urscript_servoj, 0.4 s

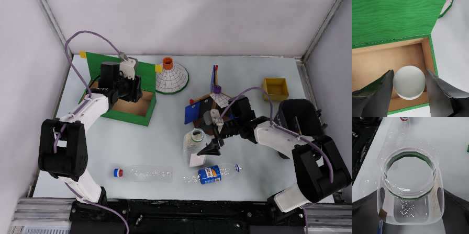R joints 25 88 45 -7 -69 -48, 220 -35 136, -19 94 -28, 98 20 0, 77. L joints -7 96 64 -8 15 5, 439 207 137, 70 -36 -61, -39 -92 10, 41. Camera -180 27 983, 51 2 -86, 2 -100 -1
servoj([0.4426, 1.5367, 0.7897, -0.1257, -1.2083, -0.8326]) # right
rq_move(39) # right
servoj([-0.1230, 1.6814, 1.1256, -0.1453, 0.2686, 0.0951]) # left
rq_move(139) # left

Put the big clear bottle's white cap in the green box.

rq_move(150) # right
servoj([-0.1045, 1.8635, 1.0739, 0.0574, 0.3612, 0.1011]) # left
rq_move(255) # left
